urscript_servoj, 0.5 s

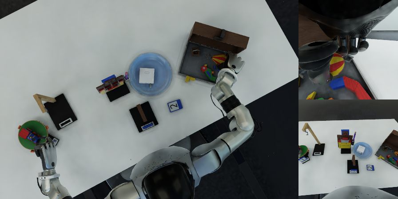R joints -14 -67 27 6 11 62 -2, 282 -387 51, 29 14 -95, -41 91 1, 49, tips -9 -60 139, -10 -123 136, 5 -76 88, 19 -80 86, 30 -85 75. L joints 22 68 -7 19 86 14 46, 269 388 105, 70 51 -50, 67 -71 21, 36, tips -4 73 136, -5 122 135, 7 79 84, 22 81 85, 36 82 77. Camera 183 -22 1339, 6 -3 -100, -40 -92 0
servoj([-0.2488, -1.1607, 0.4658, 0.1080, 0.1997, 1.0875, -0.0386]) # right
rq_move(107) # right
set_thumb([-0.009, -0.060, 0.139]) # right
set_index([-0.010, -0.123, 0.136]) # right
set_middle([0.005, -0.076, 0.088]) # right
set_ring([0.019, -0.080, 0.086]) # right
set_little([0.030, -0.085, 0.075]) # right
servoj([0.3766, 1.1940, -0.1305, 0.3246, 1.4944, 0.2437, 0.7992]) # left
rq_move(147) # left
set_thumb([-0.004, 0.073, 0.136]) # left
set_index([-0.005, 0.122, 0.135]) # left
set_middle([0.007, 0.079, 0.084]) # left
set_ring([0.022, 0.081, 0.085]) # left
set_little([0.036, 0.082, 0.077]) # left

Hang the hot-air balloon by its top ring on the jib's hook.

servoj([-0.2595, -1.2327, 0.4345, 0.0198, 0.2273, 1.1542, 0.0034]) # right
rq_move(252) # right
servoj([0.3766, 1.1944, -0.1304, 0.3229, 1.4944, 0.2439, 0.7992]) # left
rq_move(135) # left
set_thumb([-0.003, 0.074, 0.136]) # left
